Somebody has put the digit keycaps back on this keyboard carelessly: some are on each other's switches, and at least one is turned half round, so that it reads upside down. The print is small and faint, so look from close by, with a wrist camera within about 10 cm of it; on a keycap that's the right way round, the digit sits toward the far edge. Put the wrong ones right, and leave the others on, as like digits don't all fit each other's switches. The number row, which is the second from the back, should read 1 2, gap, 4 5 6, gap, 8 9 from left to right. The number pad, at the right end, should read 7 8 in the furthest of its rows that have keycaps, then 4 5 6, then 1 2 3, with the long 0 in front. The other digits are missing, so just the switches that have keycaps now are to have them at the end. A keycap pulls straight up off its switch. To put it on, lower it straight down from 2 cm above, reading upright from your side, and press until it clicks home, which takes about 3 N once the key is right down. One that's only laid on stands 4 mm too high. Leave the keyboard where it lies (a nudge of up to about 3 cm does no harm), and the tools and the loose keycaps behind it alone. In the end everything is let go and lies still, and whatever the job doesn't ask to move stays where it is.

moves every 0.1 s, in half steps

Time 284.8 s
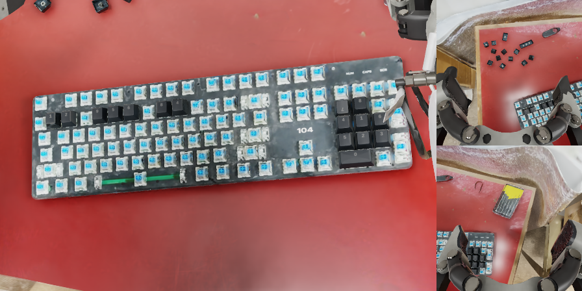C570 R517662340495556583600499507121e518657217 L399659349519560578597502475121e376653229

L503508497494498500460
L506518495487498502460
L516530488478498504460
L523540480471494506460
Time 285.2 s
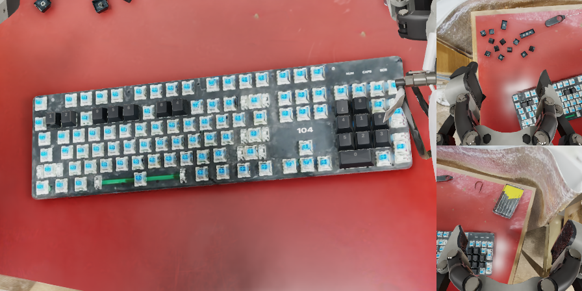C570 R517662340495556583600499507121e518657217 L400664347515570570597501477070e377653232

L531542474469494505460
L536542469467496505460
L536544465467496505469
L537542465467496505483e344454589
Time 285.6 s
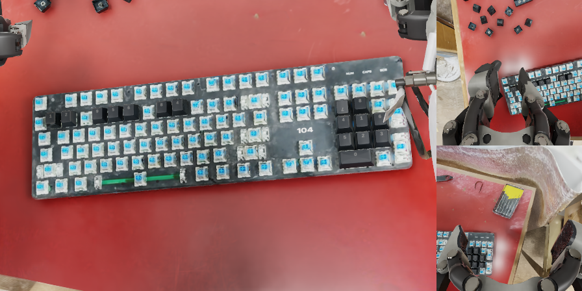C570 R517662340495556583600499507121e518657217 L407673340511585552598498482020e377651240

L539544461467496507494e250394647
L517556451461498518500e290372657
L493548460471498519500e388404602
L493536475480500517500
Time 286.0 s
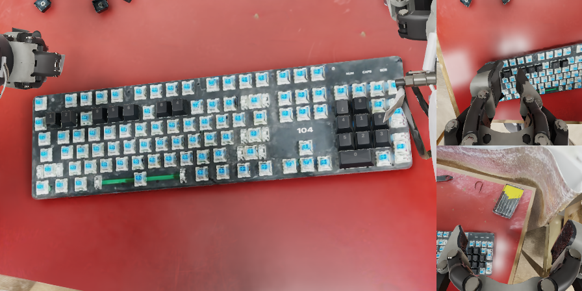C570 R517662340495556583600499507121e518657217 L413681332505594533599500485016e348636262

L525534466477496506500
L521526473482498505500
L515520479486498506500e501468544
L515520479484498506500
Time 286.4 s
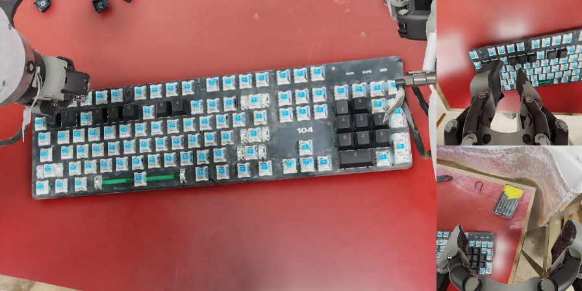C570 R517662340495556583600499507121e518657217 L417687326502598519599501487016e348629271

L513518483486500504500
L513514485489498503500
L511514484491498503500
L507508492
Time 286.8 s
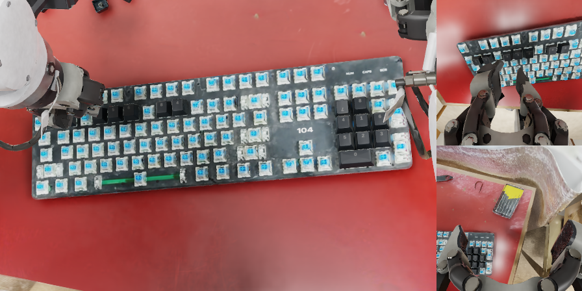C570 R517662340495556583600499507121e518657217 L420690323500599512599502488016e350627276

L506506493496500501500
L507508492494498500500e501482519
L507510490493498502500e506486516
L502508494495500503500
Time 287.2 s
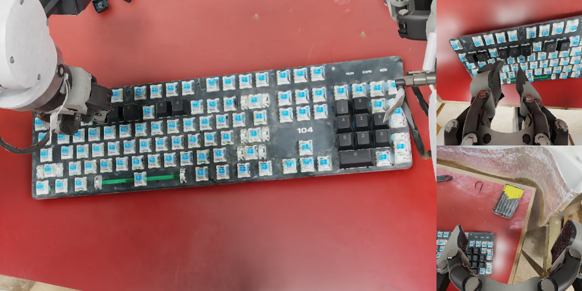C570 R517662340495556583600499507121e518657217 L421691321499600508599502489016e350625279

L506506493
L504504495
L501504496
L499504496
L499502496
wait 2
L501502498499540504500
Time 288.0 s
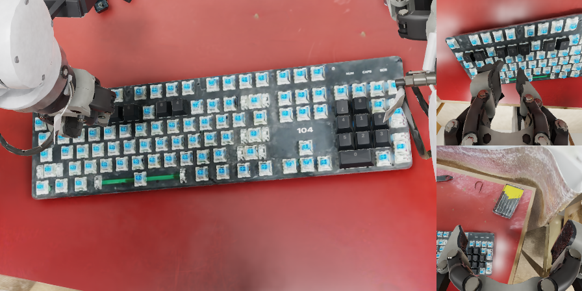C570 R517662340495556583600499507121e518657217 L422692320499600507598502482016e351625279

L501502498498582506500
L497498503500592506500
L496498507502590507500e493456529
L496498505502592507500e494450534
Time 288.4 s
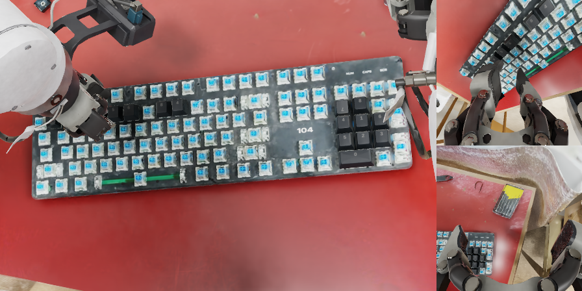C570 R517662340495556583600499507121e518657217 L422692319500600506571504430016e350620282

L493496508502594509500
L493498508500558506500
L493500510501522502500
L492506512502522501500e497470516
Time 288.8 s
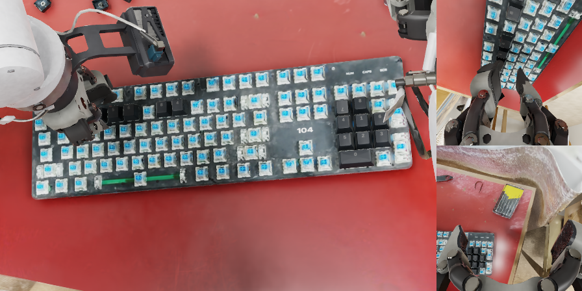C570 R517662340495556583600499507121e518657217 L421693320500600507530507405016e350615286

L487512515501528502500e496464520
L480514519501532504500
L482516518501530502500
L488510513501516502500
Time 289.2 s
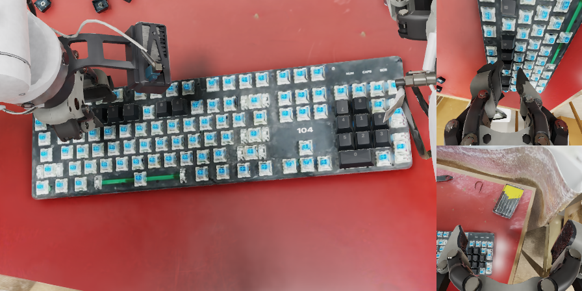C570 R517662340495556583600499507121e518657217 L418696322500600507510507401016e350610288

L493508508499510502500
L495510509500512500500e505482512
L496506507502508501500e502478513
L496506505
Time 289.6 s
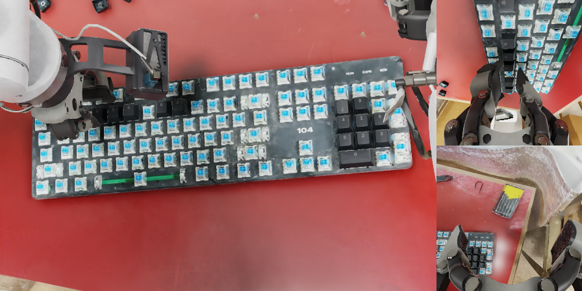C570 R517662340495556583600499507121e518657217 L418698323499600507503507400016e350608290

L501510504
L501512502
L499512502
L500510500
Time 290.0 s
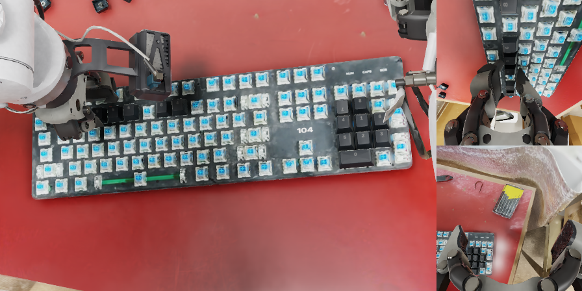C570 R517662340495556583600499507121e518657217 L418700324499600508503508400016e351608290

L500506500
Le503492505
Le503492505
hold
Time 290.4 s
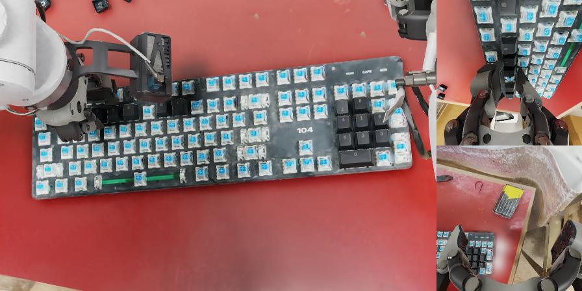C570 R517662340495556583600499507121e518657217 L418700323499600508503508400016e351608290

hold
hold
L499498502500500500492
L499498502500500500492
hold
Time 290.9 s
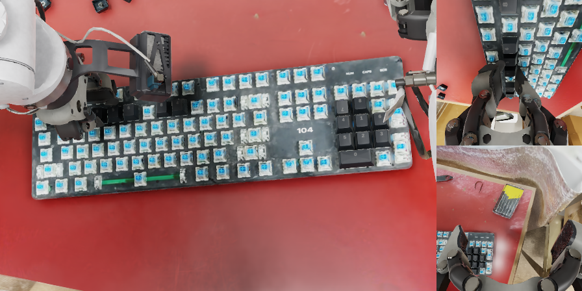C570 R517662340495556583600499507121e518657217 L418700323499600508503508400013e351608291

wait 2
L500496500500500500505
L501494502
L501488502
L500482500
L500478500
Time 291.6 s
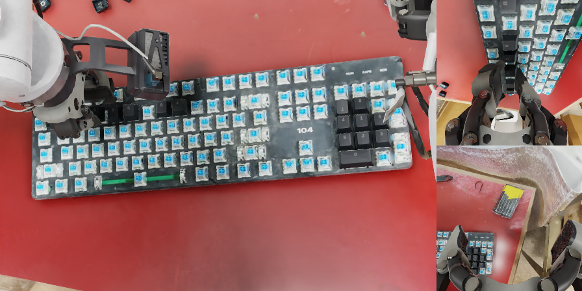C570 R517662340495556583600499507121e518657217 L418698323499600507503507400013e351607291

L501476498
L500484500
L501492502e501488504
Le501490504
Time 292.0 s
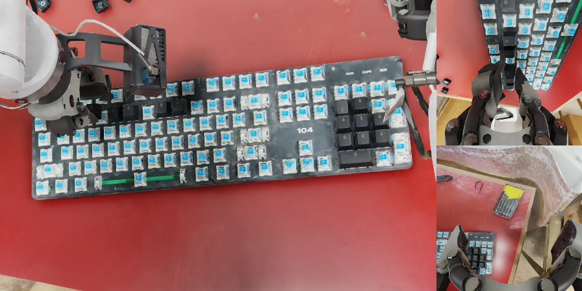C570 R517662340495556583600499507121e518657217 L418695323499600507503507400013e350605291

hold
hold
hold
L509494511
L517488522498500499500
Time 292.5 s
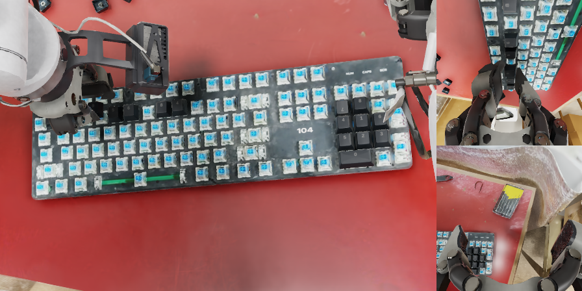C570 R517662340495556583600499507121e518657217 L419695324499600507503507400013e352605292

L529492544496500501500
L537502559496500501500
L531504545
L527512542496498499500
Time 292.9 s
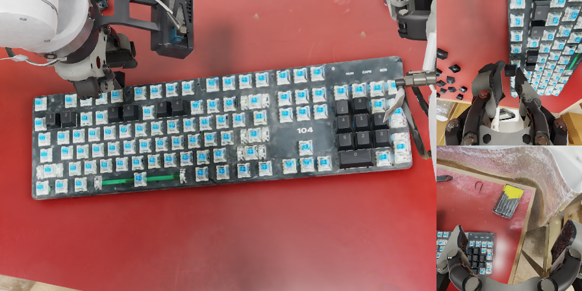C570 R517662340495556583600499507121e518657217 L425695333499600504503504400013e361605296

L530520547
L528520546498498499500
L522524532e548502512
L514526523498498501500e541504508
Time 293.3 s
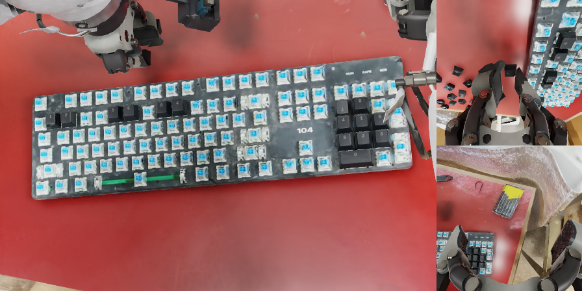C570 R517662340495556583600499507121e518657217 L431700340500600502503502400013e370607299

L507522519
L505512512
L499514502
L498518501
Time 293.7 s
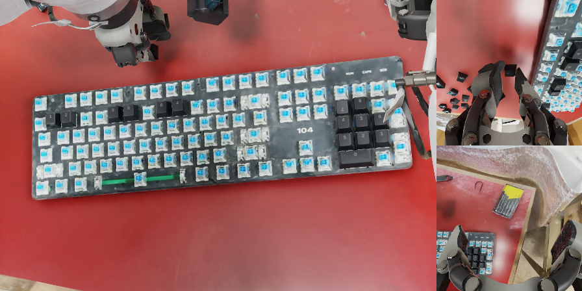C570 R517662340495556583600499507121e518657217 L432702343500600502504502400013e374608299

L496520499
L497518497
L497516497
L498516499
